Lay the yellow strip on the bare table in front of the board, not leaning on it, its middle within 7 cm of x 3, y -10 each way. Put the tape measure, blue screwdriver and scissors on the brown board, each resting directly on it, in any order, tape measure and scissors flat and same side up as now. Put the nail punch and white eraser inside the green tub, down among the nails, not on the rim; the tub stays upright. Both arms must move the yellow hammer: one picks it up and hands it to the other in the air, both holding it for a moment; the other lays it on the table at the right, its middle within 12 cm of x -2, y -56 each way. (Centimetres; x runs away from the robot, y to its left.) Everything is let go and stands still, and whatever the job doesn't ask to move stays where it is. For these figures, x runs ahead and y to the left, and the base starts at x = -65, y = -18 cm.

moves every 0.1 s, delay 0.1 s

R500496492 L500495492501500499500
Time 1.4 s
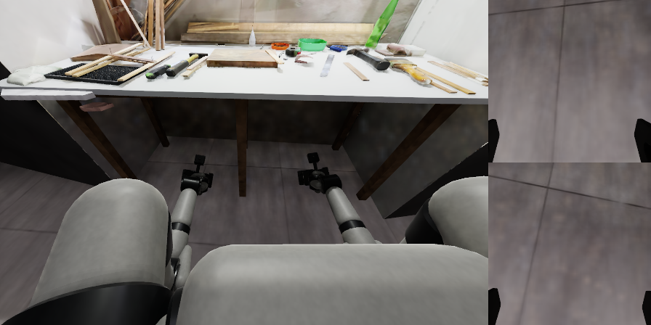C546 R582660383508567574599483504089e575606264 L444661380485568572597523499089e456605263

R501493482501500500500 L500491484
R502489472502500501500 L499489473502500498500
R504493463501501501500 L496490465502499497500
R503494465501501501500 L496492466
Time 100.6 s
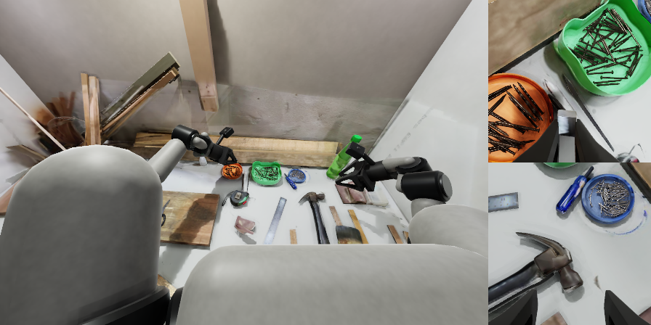C546 R587617336448577538558499581041e592607234 L503627368563575523564467430010e440579281

L552496498502514513500e525479532
L545497495502514514500e525478529
L537498495504513515500e524477525
L529498496505511515500e522478521
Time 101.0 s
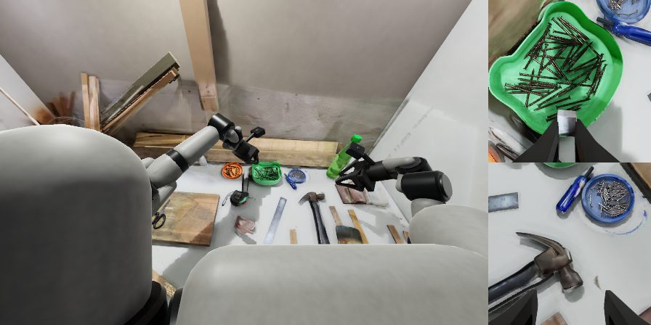C546 R587617336448577538558499581041e592607234 L522627365552584513553480417010e450571292

L521500496505510515500e520479517
L515500497505509514500e518481514
L510500498505507512500e515484511
L506500500505505510500e512487508
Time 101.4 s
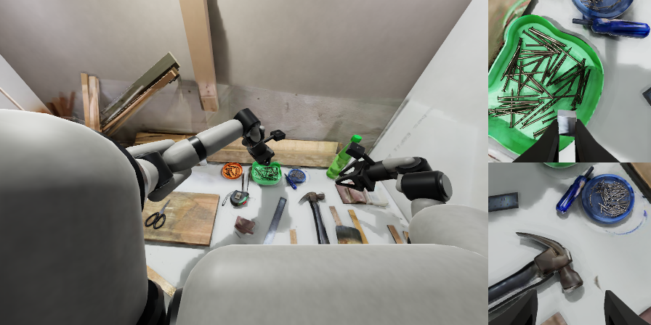C546 R587617336448577538558499581041e592607234 L531626362538592512543493410010e457564298

L502502501504504508500e509491506
L499502501502502506500e505495503
L497503501501500503500e502498501
L496503501
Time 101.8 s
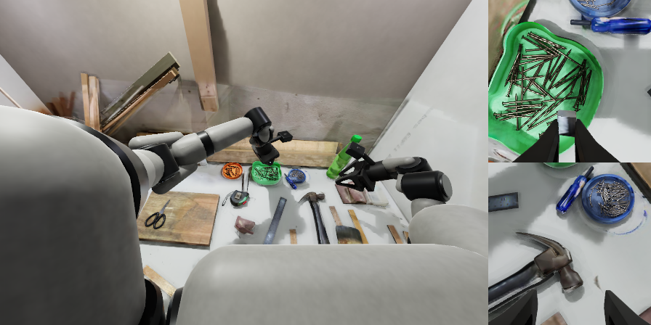C546 R587617336448577538558499581041e592607234 L532626362533593514540499408010e460561300

L496504500
L496504501
L497504500
L497503500
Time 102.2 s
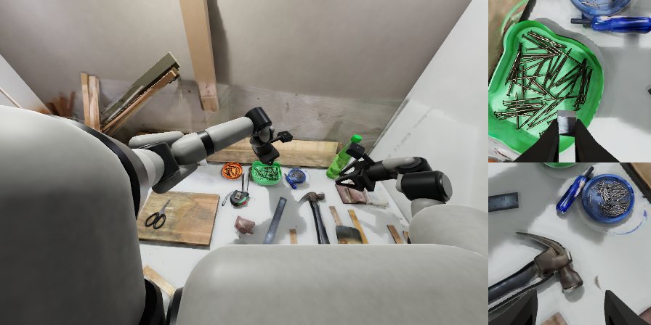C546 R587617336448577538558499581041e592607234 L531626362532594514541500409010e460560300

L498502500
hold
hold
L499502500
L500502500
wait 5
L503510502500499500500
L506519503500497500500
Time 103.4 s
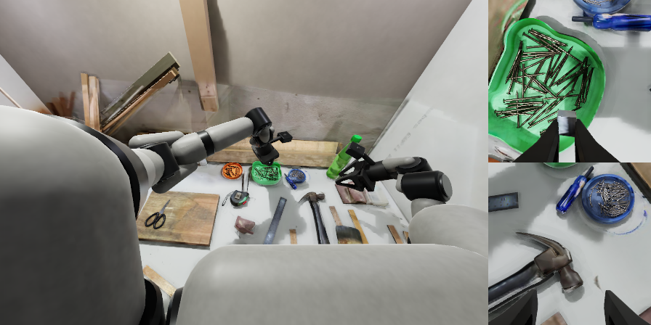C546 R587617336448577538558499581041e592607234 L530627363531594514542500409010e461562300

L511529504500495500500
L516533503499495499500
L513529504500496498500
L510524503500497498500
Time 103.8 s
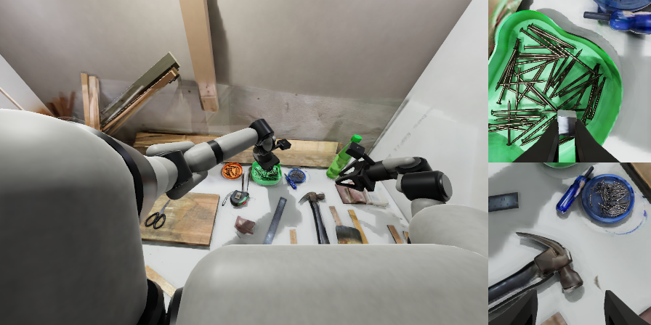C546 R587617336448577538558499581041e592607234 L533639364529594516547500412010e466567300

L506519503
L504516502
L504513501
L504513500
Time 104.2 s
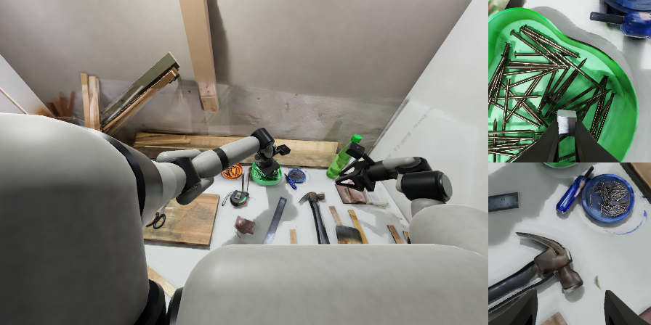C546 R587617336448577538558499581041e592607234 L534647365529594516549500413010e469570299

L504508500
L504503500
L504500500
L503500501
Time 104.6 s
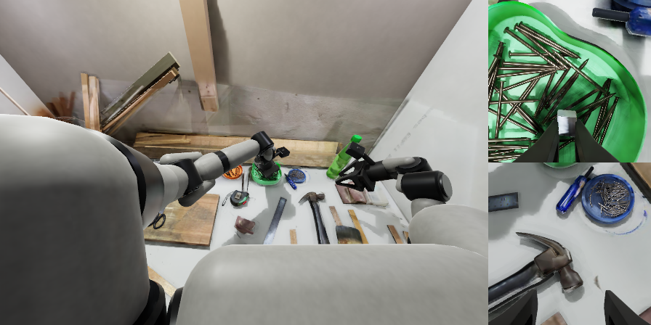C546 R587617336448577538558499581041e592607234 L534648365529594516549500413010e470571299

L503500501
L503500500
L502501500
hold
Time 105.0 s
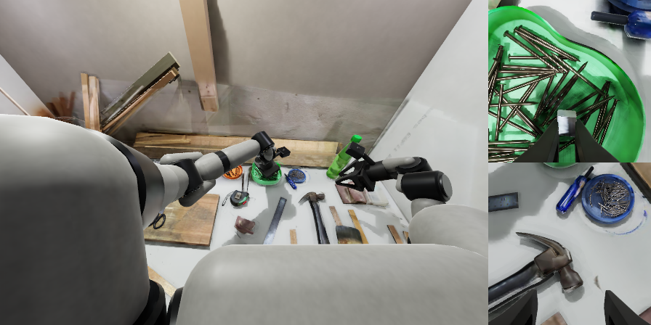C546 R587617336448577538558499581041e592607234 L535648365529594516549500413010e470571299

hold
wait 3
L501501500500500500519
L500501500500500500519
L500501500500500500512
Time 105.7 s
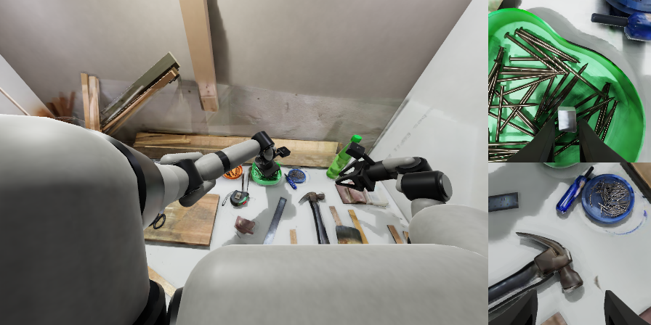C546 R587617336448577538558499581041e592607234 L535648365530594516549500413026e470571299

hold
hold
hold
L499493500
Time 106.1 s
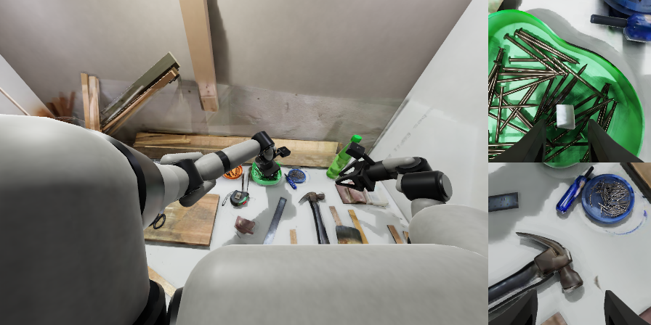C546 R587617336448577538558499581041e592607234 L535648365530594516549500413027e470570299

L499485500
L494473496500502501500
L486465494500503503500
L469479482499508507500
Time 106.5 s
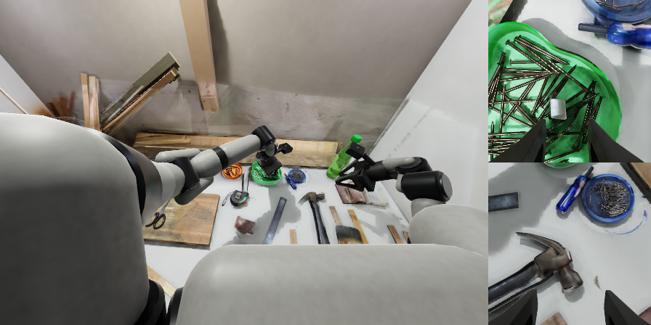C546 R587617336448577538558499581041e592607234 L533636363529594516545501411027e463566299

L458496469497513510500
L448507463495512511540
L446504467497511510540
L450499469498512509540
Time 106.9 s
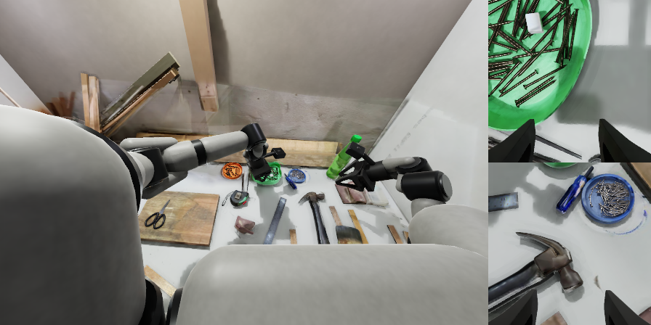C546 R587617336448577538558499581041e592607234 L517637350520598508530501405061e452558296

L452499468497512509525
L454502471498511509514
L457503474498510508505
L473508483498508506500
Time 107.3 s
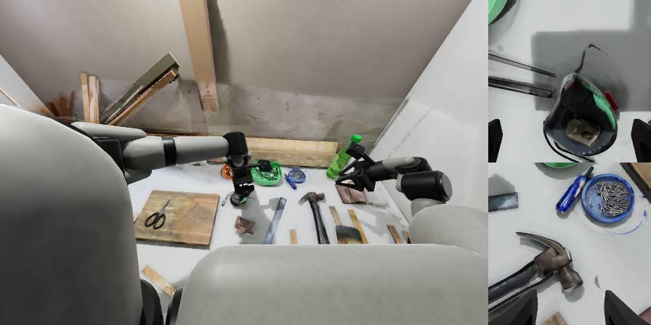C546 R587617336448577538558499581041e592607234 L501637338510600502514500401085e442548292

L486512493499506505500
L497509498499504503500
L500505498
hold
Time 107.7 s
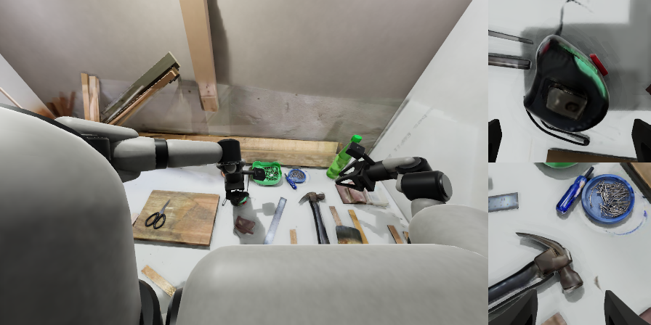C546 R587617336448577538558499581041e592607234 L497640336506600500509500400085e440545290

L499502499
L498503499
L498503498
L499502498
L500502499
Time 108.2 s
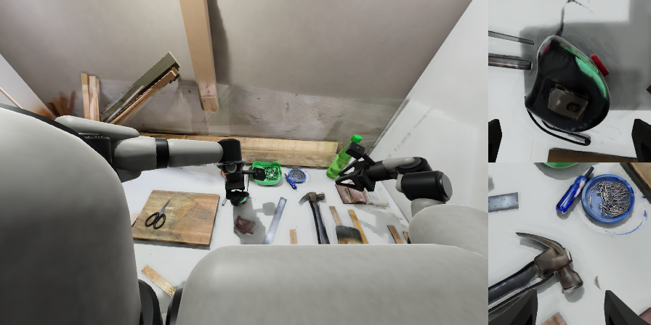C546 R587617336448577538558499581041e592607234 L497640336505600500508500400085e441545290

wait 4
L499509500
L499516500500502500500
L499521499
L500523496
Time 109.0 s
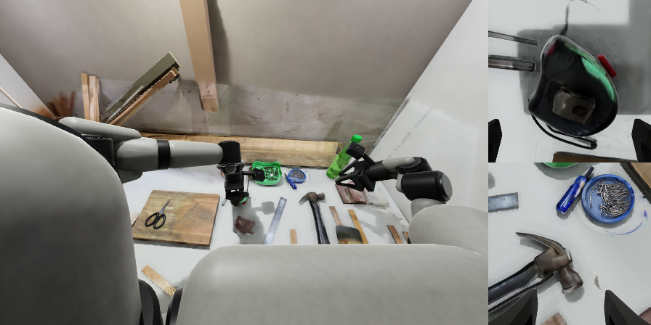C546 R587617336448577538558499581041e592607234 L497645337505600500507499400085e442548291

L501522498
L501521500
L501514500
L501507500
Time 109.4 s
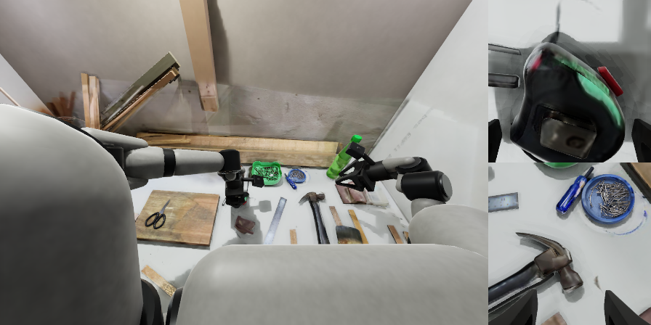C546 R587617336448577538558499581041e592607234 L497651336505600499507498400085e443551291

L501502501
L501502502
L500502501501500500472
L501502501501500500472
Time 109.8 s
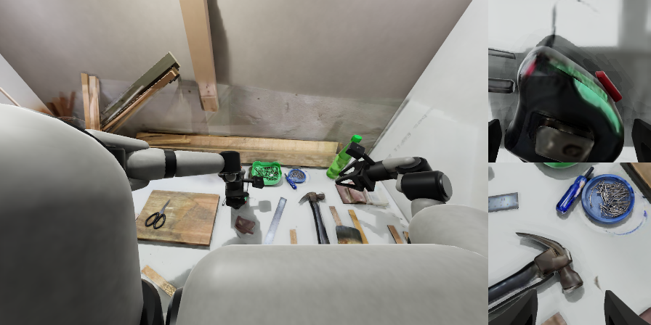C546 R587617336448577538558499581041e592607234 L497651336505600499506499400074e443551291

L500502501501500500484
L500502500501499500488
L500502500501499500488
L500502500501500500488
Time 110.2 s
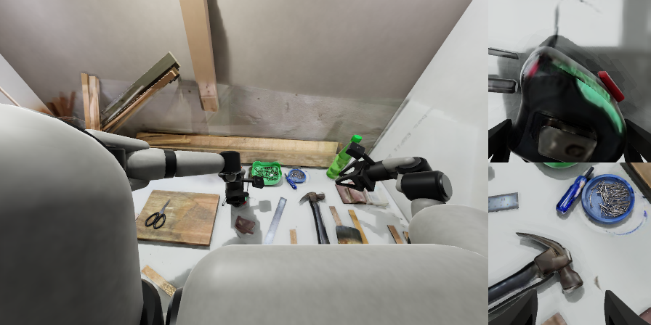C546 R587617336448577538558499581041e592607234 L497651336505600500507499400070e443551291

L500494500
L499486500
L501474500
L497466502
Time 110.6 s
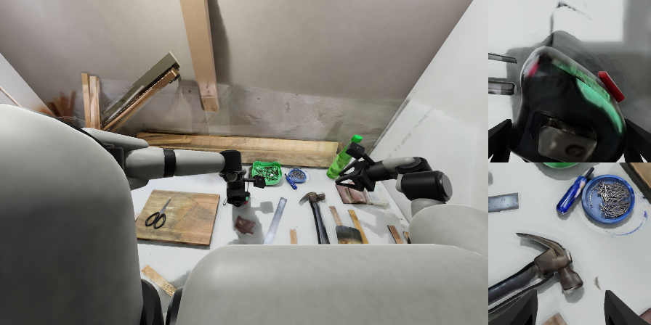C546 R587617336448577538558499581041e592607234 L498646336505600501505500400070e442549291

L496469502
L497476501
L497487500
L498494501
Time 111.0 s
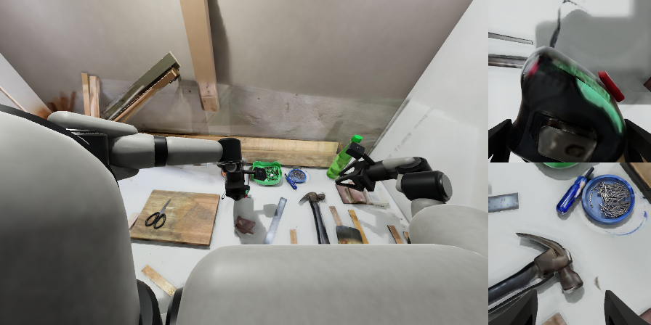C546 R587617336448577538558499581041e592607234 L497637336505600501505501400070e440543290

L499498500
hold
hold
hold
hold
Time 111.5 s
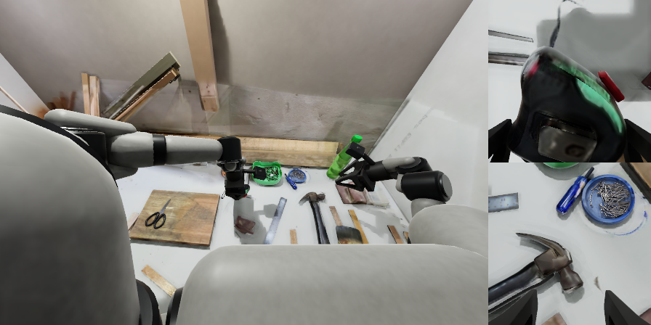C546 R587617336448577538558499581041e592607234 L497637336505600500506500400070e440543290

hold
hold
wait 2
R494505503500503500500 L491501498500499500490
R488509507499506499500 L482501496500498500490
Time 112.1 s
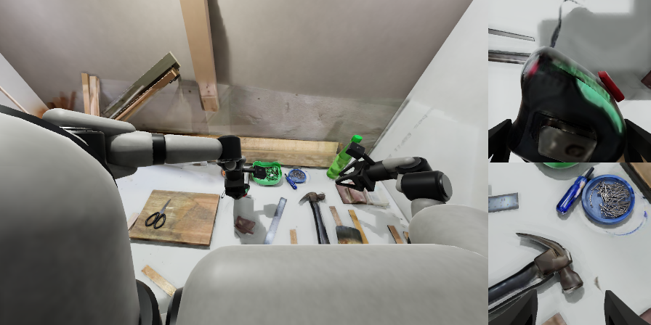C546 R586618336449577539560500580041e593606235 L495636336505600500507500400070e438541288

R477514512498510498500e511490502 L465500493500496500490
R474516516497513497500e512485506 L456500490500496500490
R468517517496515496500 L446498487500495500490
R466514522497518495500 L443498484500494500490
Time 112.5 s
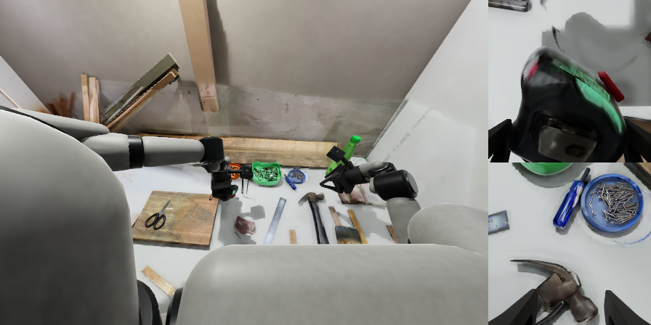C546 R572629342459581543575503566041e591606239 L478636333506600500513500401070e431536280

R465515524497518496500 L444499485500494501490
R467517525498517496500 L447501485500495501490
R473518522498517496500 L465510489
R475517518497516498500 L477518493500498500490
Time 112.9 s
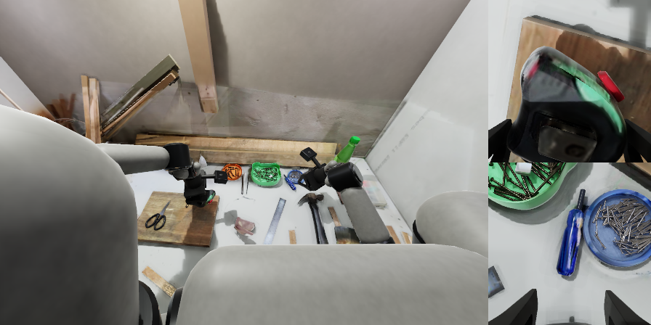C546 R554634352473584546587501549041e578605251 L455633331505600500519499402070e419530275

R487514511498513498500 L492523496
R496512506499510499500 L497524496
R501507501499505499500 L501517500
R501505498 L504511502
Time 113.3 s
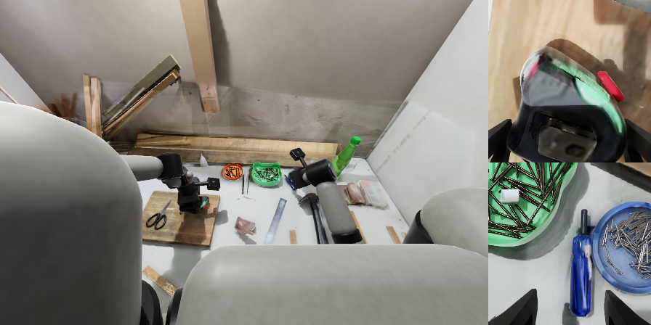C546 R555640357480586548593501538041e573609257 L457643329505600499522498402070e423534275

L502505503
R502500499 L501502504
R502500499 L501501504
R502500500 L501500504
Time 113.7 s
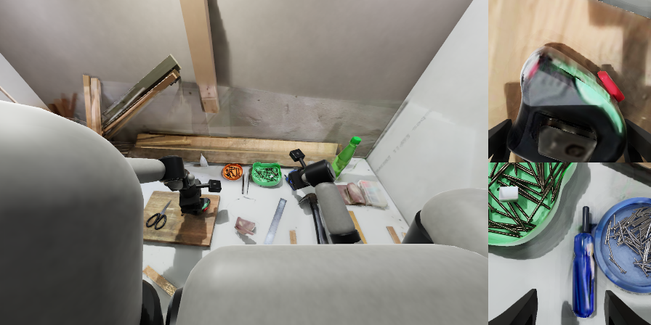C546 R555640357480586548593501538041e572609257 L458644329505600499522498402070e424535275

L501500503
L501501503
hold
hold
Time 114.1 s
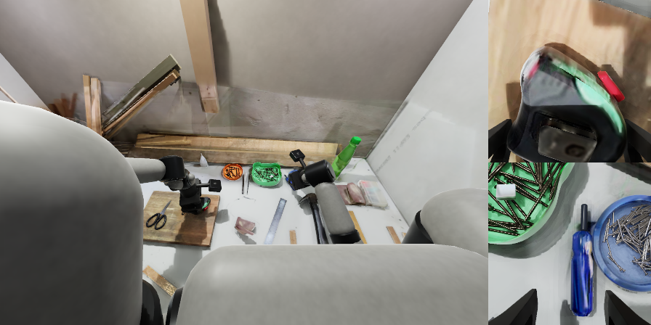C546 R556641357480586547593501537041e572609257 L458644330505600500521499402070e424535275

hold
L500500501501501500515
L500500500501501500515
L500500500500500500512
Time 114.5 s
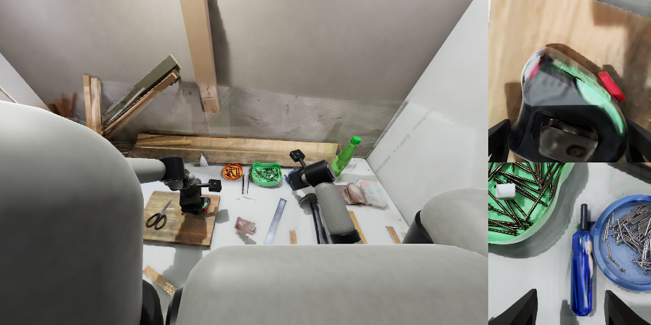C546 R556641357481586547593500537041e572609257 L458645331505600501520500402082e424535276

L500499498
L500499498
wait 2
L500490499
L500482499
L495468499
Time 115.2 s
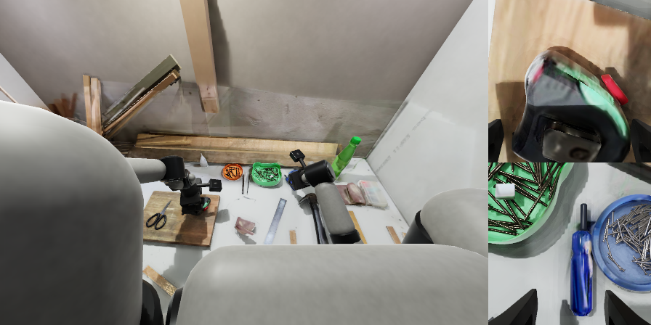C546 R556641357481586547593500537041e572609257 L459643331506600501520500402083e423533274

L487458499500499499500
L468463497502498495500
L454471496503498490500
L443476493501496489500
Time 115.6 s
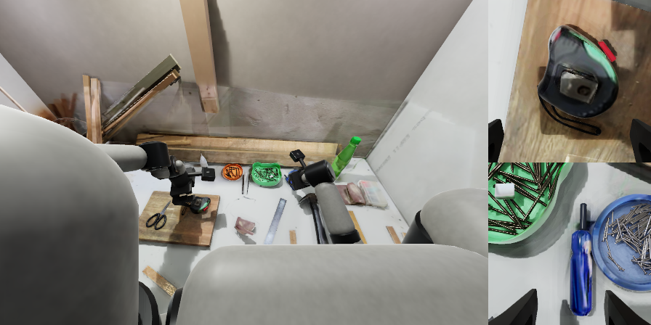C546 R556641357481586547593500537042e572609257 L448628331517598504520500402083e420523264

L440476496502496490500
L444477495502497490500
L447479493501497489500
L450480494501497490500
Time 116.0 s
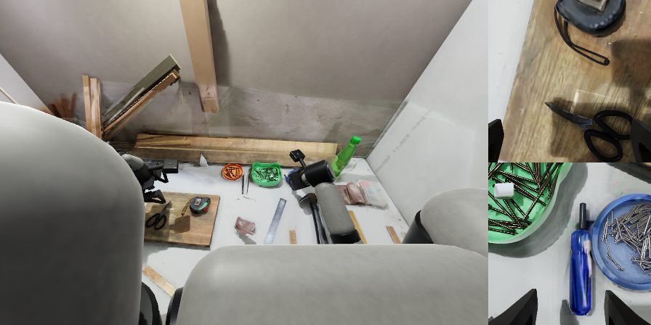C546 R556641357481586547593500537042e572609257 L430620330530595508522501403083e418518255

L453481494502497491500
L467487494501498493500
L475491495500498495500
L489495497500500497500
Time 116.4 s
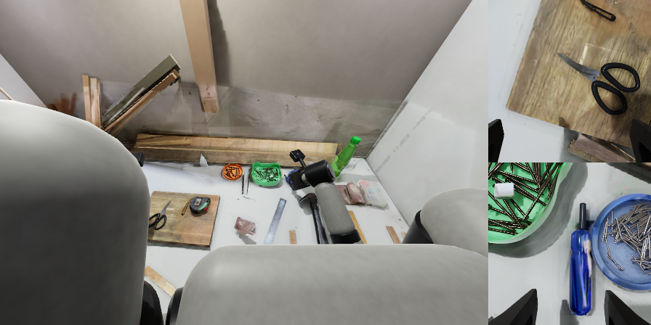C546 R556641357481586547593500537042e572609257 L415614329540591511525501403083e417517253

L496497499
L501498498
L501498499
L500498499
L500498499
L500498499
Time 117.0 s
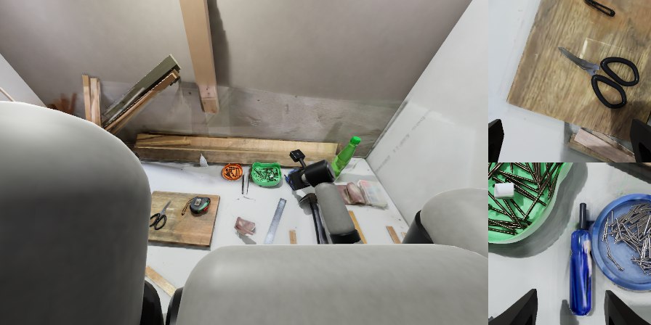C546 R556641357481586547593500537042e572609257 L414614329540591511525501403083e417518253

L500498500
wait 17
R502501499
R503503498
R503504498
R503505497
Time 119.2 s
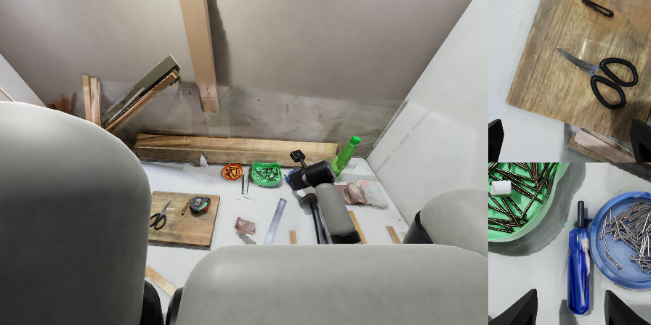C546 R556642356481586547593500537042e572609256 L414614329540591511525500403083e417518253

R503506498
R502506498
R500506499
R499505500e489502496
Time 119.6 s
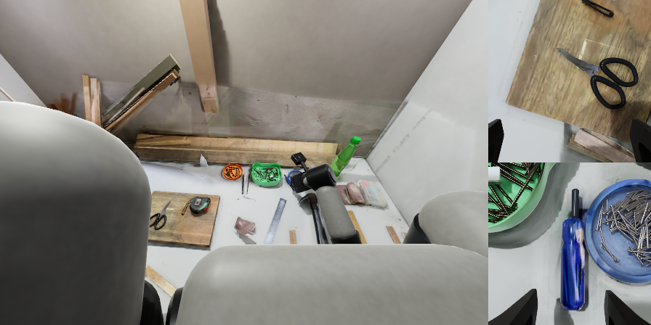C546 R558644356482586547593499537042e571610254 L414614329540591511525500403083e417518253

R499505500e488502496
R498506499
R499507500
R500505500
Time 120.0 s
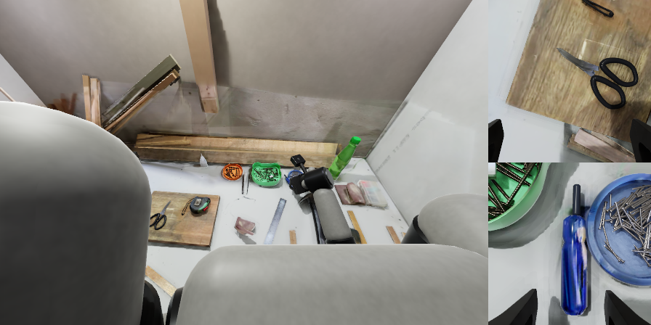C546 R558647356481586547593500537042e568611253 L414614329540591511525500403083e417518253

R499505500
R499506500
R499506500
R499506500
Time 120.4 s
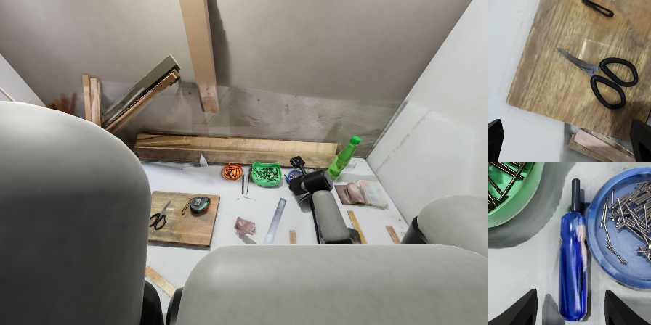C546 R558650356482586547593500537042e567611252 L414614329540591511525500403083e417518253

R500506500
R500505500e490500497
R499503500e491500497
R497500500
